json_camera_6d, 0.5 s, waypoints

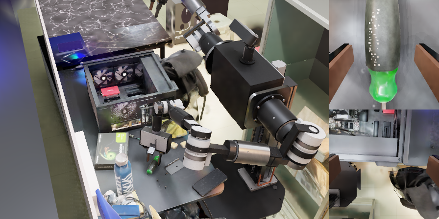R -57 -510 1923, -28 78 56, -37 -62 69, 74. L -52 244 1764, -8 86 50, -92 -27 30, 52. Camera 1392, 0 -75 -66
{"right": {"position": [-0.057, -0.510, 1.923], "rotation": [-0.888, 0.011, -0.460, -0.366, -0.624, 0.691], "gripper": 0.074}, "left": {"position": [-0.052, 0.244, 1.764], "rotation": [-0.394, 0.437, -0.809, -0.915, -0.266, 0.302], "gripper": 0.052}}

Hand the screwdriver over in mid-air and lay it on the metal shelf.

{"right": {"position": [-0.057, -0.510, 1.923], "rotation": [-0.888, 0.011, -0.460, -0.366, -0.624, 0.691], "gripper": 0.074}, "left": {"position": [-0.051, 0.248, 1.768], "rotation": [-0.392, 0.437, -0.810, -0.916, -0.264, 0.300], "gripper": 0.051}}
